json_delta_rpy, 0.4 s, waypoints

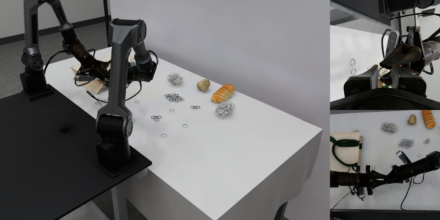R 210 71 166, -26 89 -38, 8 41 91, 21. L 210 90 164, 12 -92 -36, -96 -20 18, 21. Camera -383 -967 727, 56 64 -52, 75 -66 0

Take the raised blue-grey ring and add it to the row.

{"right": {"position": {"x": -0.4, "y": 0.2, "z": 0.0}, "grip": 0.37}, "left": {"rotation": {"roll": 0.0, "pitch": 0.0, "yaw": -0.1}, "grip": 0.15}}
